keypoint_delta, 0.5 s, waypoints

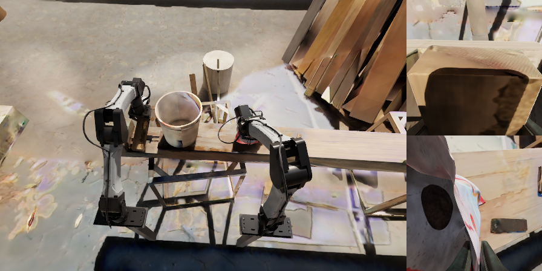R 268 824 539, 51 77 38, 86 -42 -29, 10. L -316 890 673, -1 100 3, 100 2 -5, 56. Camera 925, 1 84 54, 100 -1 0

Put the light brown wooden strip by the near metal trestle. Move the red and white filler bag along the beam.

R494505508539483488518490486 L506563501462497465545500461
